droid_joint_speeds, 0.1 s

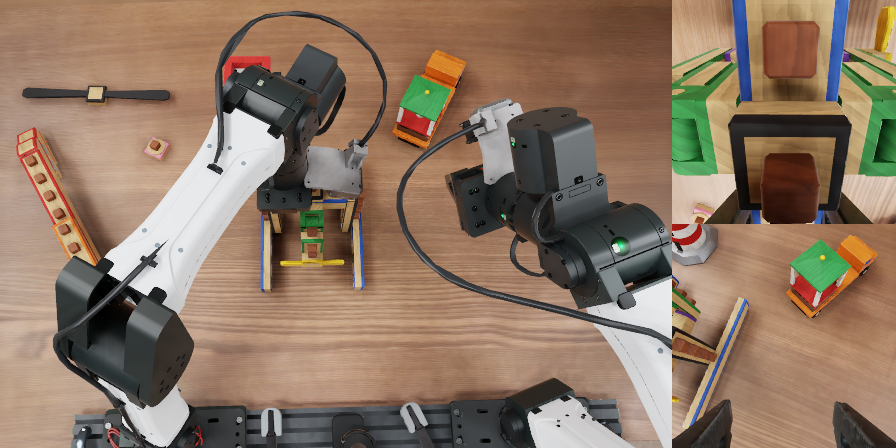R joints 20 65 70 -55 0 0, 288 -150 265, 60 21 -77, 32 -95 0, 48. L joints -31 107 99 -80 -3 60, 313 77 168, 5 3 -100, -100 0 -5, 31. Camera 27 25 885, 31 -2 -95, -3 -100 1

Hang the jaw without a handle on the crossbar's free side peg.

[-0.01, -0.01, -0.03, 0.03, 0.05, -0.02, 0.48, -0.01, 0.00, 0.02, -0.02, -0.01, 0.00, 1.00]
